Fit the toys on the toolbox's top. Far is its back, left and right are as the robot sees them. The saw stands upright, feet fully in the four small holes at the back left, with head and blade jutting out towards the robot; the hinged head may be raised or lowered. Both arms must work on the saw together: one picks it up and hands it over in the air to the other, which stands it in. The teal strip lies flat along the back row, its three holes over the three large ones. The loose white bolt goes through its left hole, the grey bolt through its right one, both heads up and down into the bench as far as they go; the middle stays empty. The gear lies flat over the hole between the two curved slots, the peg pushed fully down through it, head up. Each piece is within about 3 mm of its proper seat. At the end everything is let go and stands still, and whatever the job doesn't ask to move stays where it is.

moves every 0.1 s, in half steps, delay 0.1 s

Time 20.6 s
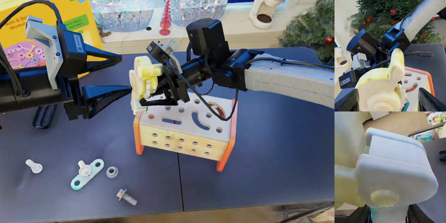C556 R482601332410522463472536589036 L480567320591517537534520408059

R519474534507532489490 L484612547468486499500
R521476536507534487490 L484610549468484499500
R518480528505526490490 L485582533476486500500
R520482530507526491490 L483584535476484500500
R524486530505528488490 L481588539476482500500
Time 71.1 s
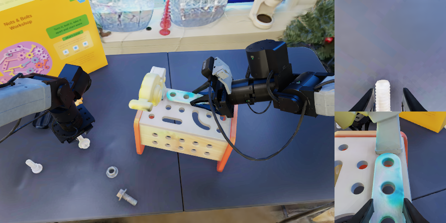C556 R514614342415548520522497598030 L433651335491599511574499567029

L496518482
L496518482
L498518482
L497514486
L499508492
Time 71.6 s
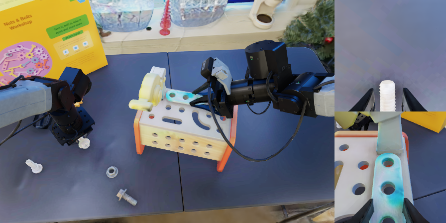C556 R513614342415548520522497598030 L432653334491599509574501567029

L500504496
hold
hold
hold
R500500500500498500535 L502500500500500500476
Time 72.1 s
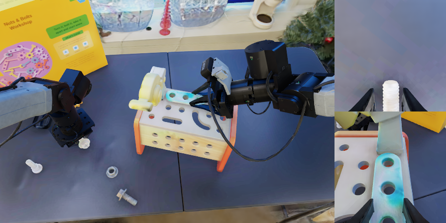C556 R513614342415548520522497598030 L432653333491599509574501567029

R500500500500500500535 L500500500500500500476
R500500500500500500520 L500500500500500500491
L500500500500500500493
L502500500500500500493
L500500500500500500493
R504498502 L500490500
R505496506 L500482500
R510486505 L515460493500500494490
R514474503 L529438486499498490490
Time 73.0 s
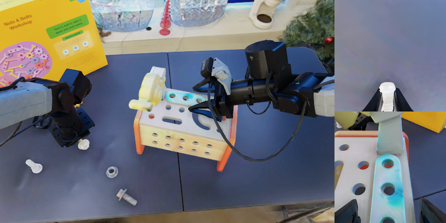C556 R513614342415548520522497598064 L432653332491599508574502567012

R518458499 L550424480500494480490
R522442498 L569410486507490468490
R520430502504500504500 L575408488511490465490
R516420503507500509500 L580410481507486462490
R510416505511500511500 L581414473503484462490
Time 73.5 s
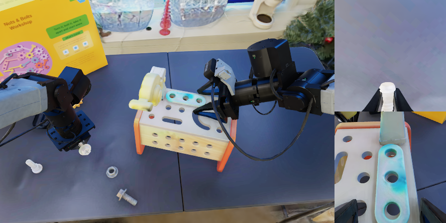C556 R517615340417553518522501598064 L437646324499600500573501569012

R508414503511500511500 L583418469499484460490
R499426492515506511468 L583414467497482458490
R490436479517510511468 L583410465496482457490
R490452475517514509485 L579412470497482460490
R482476452513520509500 L581410473497482458490
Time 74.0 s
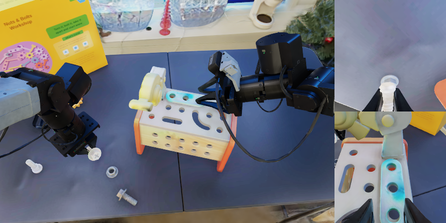C556 R516607338416549523523494597032 L449636316517598495566493575012

R479488444513530511500 L581406473494480455490
R484488449511532511500 L572412476493482459490
R484480454509536515500 L568416482493482459490
R481472460508538519500 L566418481493482459490
R478472456506538521500 L564418481493482459490
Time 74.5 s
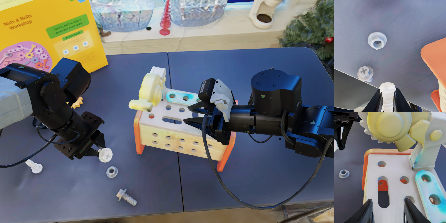C556 R508607324415540535532486594032 L459628310536593491555487582012

R475472458502538522500 L561418485491482459490
R473470462500540524500 L557422489489482459490
R471474463498540526500 L555426491489482461490
R465492465494542522500 L549428494491484463490
R462502469490542519500 L544432498493486463490
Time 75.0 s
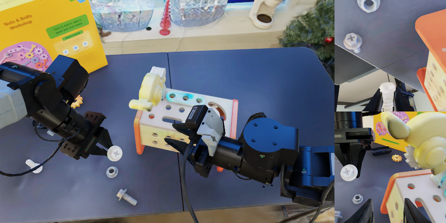C556 R498602309416525549547488587032 L466621308553584487543486589012

R460490475490542523500 L538438497495488467490
R471466492494534526500 L530444497496492474490
R476460498496532524500 L525450492498494480490
R478466498496530522500 L519456494499496482490
R475472492496526520500 L516458495501496484490
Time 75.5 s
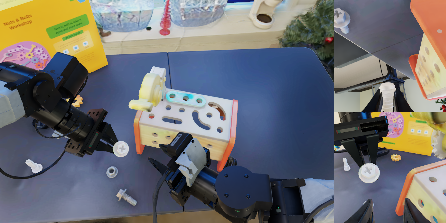C556 R490606301423521561561494579032 L471618308562577487537486592012

R479476492495522518500 L514460495501498486490
R482472499495520518500 L512462495501498486490
R484468501497518518500 L510468497501498488490
R486470501497514516500 L508478499501498492490
R486474499497512514500 L506486500
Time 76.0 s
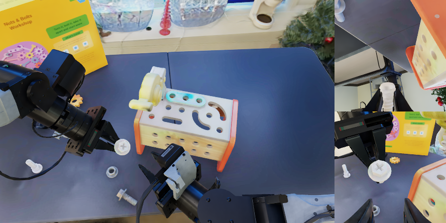C556 R486606297428518567568498573032 L472614307567574488535484592012

R484474499497512514500 L502492502
R482474497497512516500 L502496504
R486474497497512514500 L502496504
R492474501497510512500 L502496504
R494472505497508512500 L500496504
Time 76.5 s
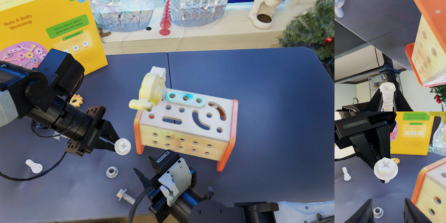C556 R484607296430516570571500571032 L473613307568573488534485593012

R493474507499506510500
R494474505499506510500
R494474505499506510500
R496480506497504508500
R498488504
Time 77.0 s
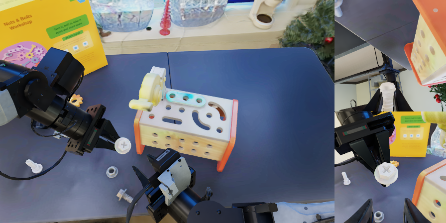C556 R484605296432514571572502569032 L473612307568573488534484593012

R500494502
hold
hold
hold
R493496509
R487494517502500502500
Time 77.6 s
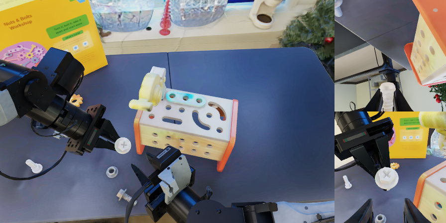C556 R483603296432514572573505568032 L473612307568573488534484593012

R474492524502498504500
R467500529
R469502530502494500500
R472502524502492500500
R474504518502492498500
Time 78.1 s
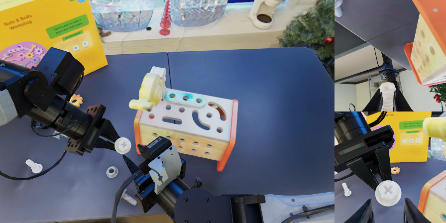C556 R479602300432512573574507567032 L473612307568573488534484593012

R477504514502494498500
R479504514502494498500
R481506514502494496500
R485508513502494496500
R485508511502494496500
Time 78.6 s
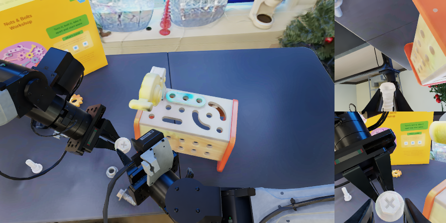C556 R476601303432511572573508568032 L473612307568573488534484593012

R485510511502494494500
R487510509502494494500
R491510507502496494500
R494510505502496494500
R494510503502496494500
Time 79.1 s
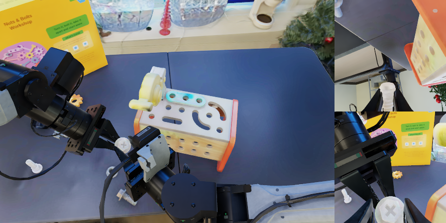C556 R474601305432511572573508568032 L473612307568573488534484593012

R496510504502494494500
R496510504500494494500
R496510504500496494500
R498508502
hold
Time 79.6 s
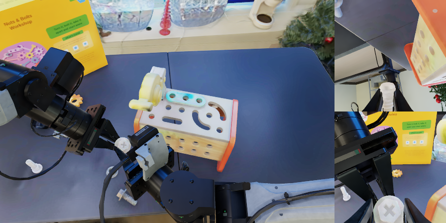C556 R474603305431512571572506569032 L473612307568573488534484593012

hold
hold
hold
R500500500500500502477
R500498500500500502477
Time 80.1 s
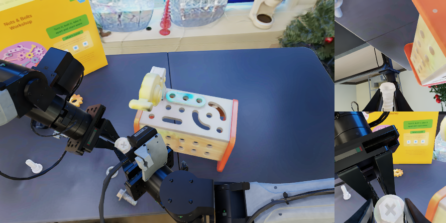C556 R474603305431513571572506569026 L473612307568573488534484593012

R498500496500498502489
R498500496500498502489
R498500496500500500489
R498500496 L502500498500502500517
L502500498500502500517
L502500498500502500513
hold
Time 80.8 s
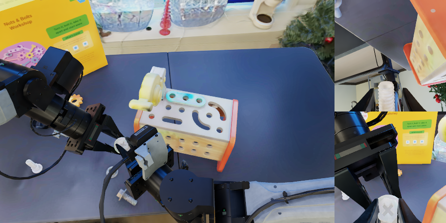C556 R474603306431513571572506569020 L473612307568573489534483593028

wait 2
R497498494500498500490 L494494500
R493498487 L486488503
R481492468500492498490 L472476504
R468488449498486496490 L459468509500500502500
R460476430499482494490 L467484505501502506500
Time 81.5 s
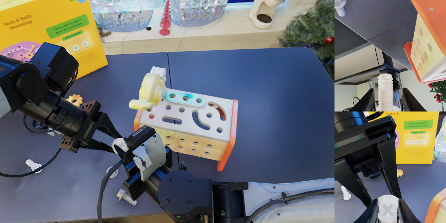C556 R472602303429513570571505571020 L469608307567573488534485593028

R460466422496480496490 L482502501503504508500
R464462425496480496490 L487520493499506514500
R475448434496482500490 L489536487499504518500
R485434441494484501490 L491548487498504522500
R493424445494486503490 L494558481496504524500
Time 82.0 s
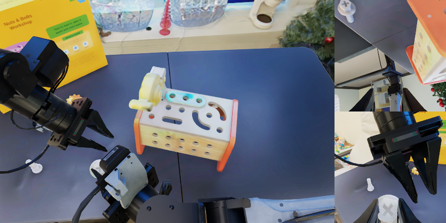C556 R465597290422519560562502579020 L466608307563577488537484592028

R506400456493488509490 L492568475494504528500
R519380465491488513490 L488572473494502528500
R528364472491490517490 L486572473494502530500
R537350485490492521490 L484570473494500530500
R545354494490492521490 L484566473494500530500
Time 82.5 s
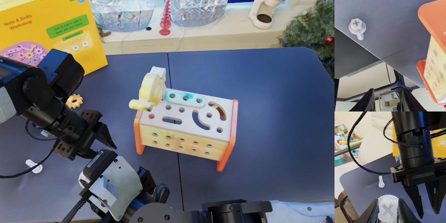C556 R465587284419523554556502583020 L466616304551585487543488589028

R550364502491494517490 L482566472494500530500
R540396503493496515490 L484554477494498522500
R543402512493496513490 L482554478496498524500
R554406523493498509490 L480556476496498526500
R562394531493498509490 L478560470498500528500
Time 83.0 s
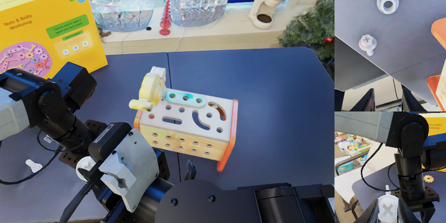C556 R470572283416523549552506585020 L465624302540591487546493588028

R569382540493498513490 L476560472498500528500
R575382544493498513490 L474558472498500528500
R574396546495498510490 L476552476500498526500
R572418552496496502490 L476546478500498524500
R567438558496494496490 L478540478498498520500
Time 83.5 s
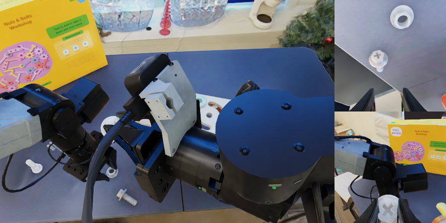C556 R480558293417525549552508585020 L464631298529595487549497587028

R561450559497494494490 L479534482499498516500
R553466561499492492490 L481528482499496514500
R545482558499490488490 L485524485497496512500
R541492558499490486490 L487520485497496510500
R532504555497488486490 L487518487497496508500
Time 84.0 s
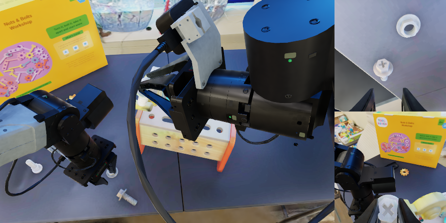C556 R490557308420537547553505585020 L462634298523597488550498587028

R520524554496488482490 L487518485496498506500
R509546555494486477490 L487518485496498506500
R502562554492486477490 L491514489498498506500
R502564552492486477490 L495506494
R504560548492488479490 L498502498
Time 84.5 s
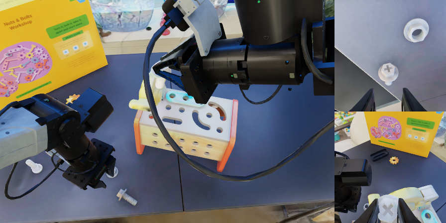C556 R494565322425550542550502586020 L461636296521597487549501587028

R504534528495490488490 L498500498
R506534529495490490490
R507540533493488489490
R510556547489490485490
R507546533491492487490
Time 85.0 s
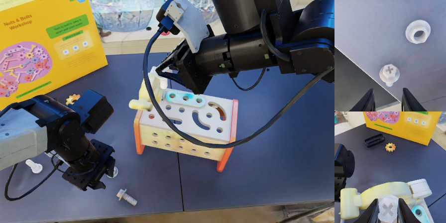C556 R494576331429560536546502589020 L461636296520597487548501587028

R506548529491490489490
R507546531491490491490
R511552539489490491490
R511544531491492491490
R508542521491492493490
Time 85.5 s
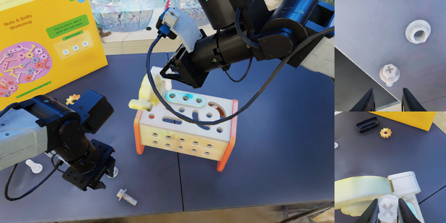C556 R496588340433568529544504590020 L461636296520597487548501587028

R507532513494492496490
R507534513494494496490
R509542515493496493490
R509548515493498491490
R509550513493498491490
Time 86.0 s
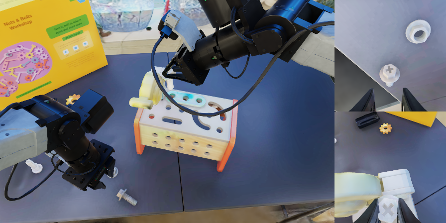C556 R497590343432569525541506591020 L461636296520597487549501587028

R509554511493500489490
R509560509493500489490
R509566507491500489490
R511572507491500487490
R514572503489500485490
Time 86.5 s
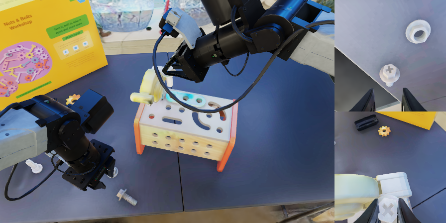C556 R497590346431567526540506591020 L461636296520597487549501587028

R514574499489500485490
R514574499489502485490
R516574497487502483490
R517574493487502483490
R517572493487502483490
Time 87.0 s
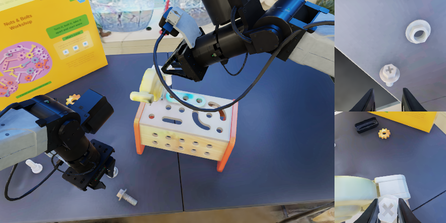C556 R496590347430566526540506592020 L461636296520597487549501587028

R517572493488502481490
R515570493487502483490
R514568495489502483490
R514570495487502483490
R515570493487502483490
R515570493489502483490 L508508499498502498500
R515572493489502483490 L516516495
R516572495487502483490 L521530494
